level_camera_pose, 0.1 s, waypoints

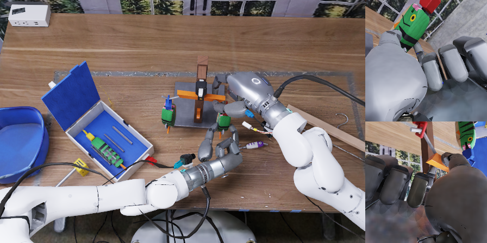R 80 892 458, -45 88 15, -7 13 -99, 11, tips -67 -151 223, -66 -169 224, -35 -148 128, -15 -150 123, 1 -156 118. L 117 1028 438, 9 -13 99, 100 1 -9, 28, tips -57 152 220, -57 188 220, -27 155 120, -5 155 118, 13 161 109. Camera 1195, 0 92 40, 100 0 0
R520723365455588515493513401011t500500500i500500500m500500500r500500500l500500500 L529757360509487599600501491028t500500500i500500500m500500500r500500500l500500500

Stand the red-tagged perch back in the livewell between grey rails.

R520723364455588515492513401000 L529757359511487598599500489000
